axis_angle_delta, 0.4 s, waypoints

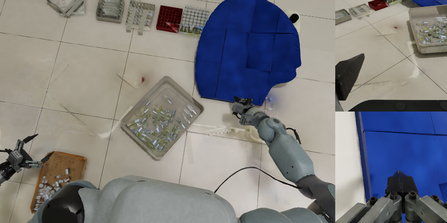R 528 -263 127, 62 37 -69, 76 -7 64, 0. L 131 530 306, 76 -51 -40, -56 -82 -2, 101. Camera 137 16 1331, 21 4 -98, 18 -98 0

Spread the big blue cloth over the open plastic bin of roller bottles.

right position: -0.4 -1.9 -0.8; rotation: -0.42 -0.90 -0.15 3.5; gripper: 4.1
left position: 0.0 0.0 0.0; rotation: 0.18 -0.45 -0.88 0.1
